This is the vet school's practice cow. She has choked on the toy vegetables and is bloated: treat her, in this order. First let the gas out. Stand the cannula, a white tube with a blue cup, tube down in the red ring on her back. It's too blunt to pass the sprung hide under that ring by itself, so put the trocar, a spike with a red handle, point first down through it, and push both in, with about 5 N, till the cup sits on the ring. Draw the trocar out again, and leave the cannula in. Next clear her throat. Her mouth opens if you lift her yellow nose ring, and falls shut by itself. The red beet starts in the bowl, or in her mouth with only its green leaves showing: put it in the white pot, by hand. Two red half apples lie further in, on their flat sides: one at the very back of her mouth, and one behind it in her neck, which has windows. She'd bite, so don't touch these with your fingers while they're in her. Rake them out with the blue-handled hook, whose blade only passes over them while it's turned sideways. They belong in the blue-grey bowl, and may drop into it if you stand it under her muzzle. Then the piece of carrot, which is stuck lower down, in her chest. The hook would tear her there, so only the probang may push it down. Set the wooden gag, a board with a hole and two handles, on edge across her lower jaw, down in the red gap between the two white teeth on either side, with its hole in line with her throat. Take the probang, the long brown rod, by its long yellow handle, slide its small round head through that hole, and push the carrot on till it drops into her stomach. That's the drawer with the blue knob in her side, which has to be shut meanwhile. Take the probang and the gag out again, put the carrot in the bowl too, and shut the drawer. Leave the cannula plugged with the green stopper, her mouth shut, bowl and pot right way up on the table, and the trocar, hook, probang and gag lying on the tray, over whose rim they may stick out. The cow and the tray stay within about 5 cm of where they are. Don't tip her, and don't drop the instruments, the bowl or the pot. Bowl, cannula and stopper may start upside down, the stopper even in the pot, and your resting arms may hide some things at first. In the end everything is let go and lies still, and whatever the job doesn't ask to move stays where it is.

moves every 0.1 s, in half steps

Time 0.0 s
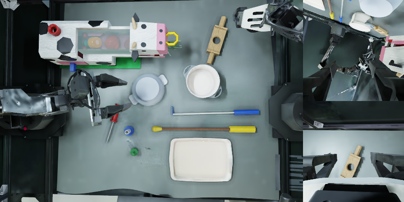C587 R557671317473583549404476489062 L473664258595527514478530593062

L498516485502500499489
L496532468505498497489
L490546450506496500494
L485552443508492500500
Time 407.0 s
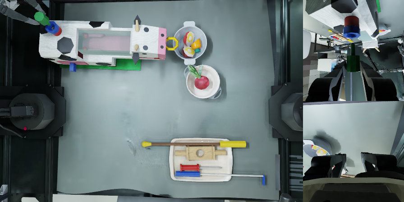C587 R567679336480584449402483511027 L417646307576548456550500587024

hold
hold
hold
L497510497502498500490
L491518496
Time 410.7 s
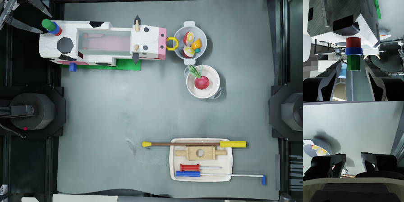C587 R567679336480584449402483511027 L414655307576548457550499587045

L465444524502498500500
L485442509
L506442491
L530446470
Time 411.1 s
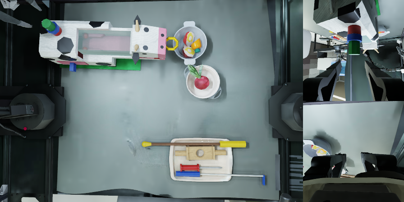C587 R567679336480584449402483511027 L412646308577547457549500587045

L546448458
L546458458
L543468459
L538472464
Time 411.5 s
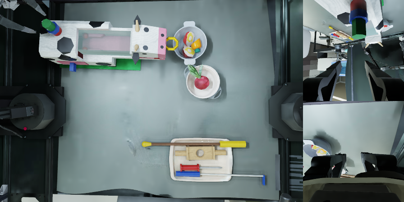C587 R567679336480584449402483511027 L419640301576548457549499587045

L535476466
L530478472
L522482477
L519486480500500500500
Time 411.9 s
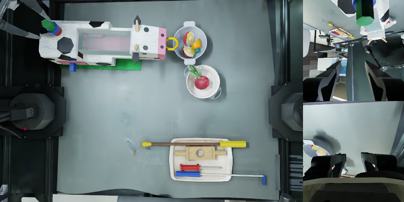C587 R567679336480584449402483511027 L424637297576548457550499587045

L516488483
L516490487
L513490489
L511492490
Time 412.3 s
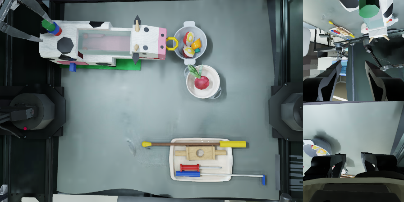C587 R567679336480584449402483511027 L426635294576548457550499587045

L506490493
L501486494500500498500
L500488498
L500492498
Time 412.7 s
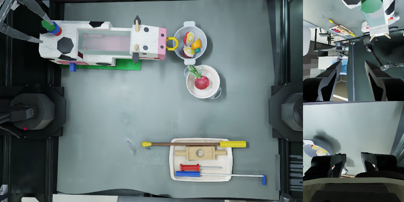C587 R567679336480584449402483511027 L426634294577547456550499586045

L500494500
L500494500
L500494500
L500496500
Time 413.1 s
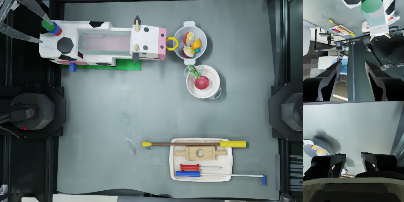C587 R567679336480584449402483511027 L426634294577547456550499586045

L500494500
L500494500
L500494502
L500496500
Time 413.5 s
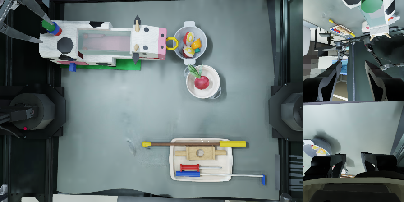C587 R567679336480584449402483511027 L426634293577547456550499586045

L500496500
L500494502
L500496500
L500494502
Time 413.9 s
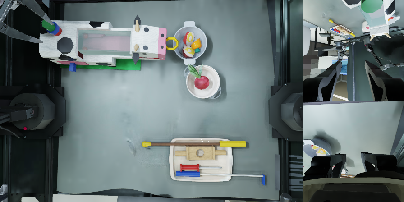C587 R567679336480584449402483511027 L426634293576547456550499586045

L501496502
L500496500
L500496500
L501496502
L501496502
L500494502
L500494502
L500494502
L500494502
L500494502
L500496500
L500496502
L501496502
L501496502
L501496502
L500496500
hold
L500496502
L501496502
done
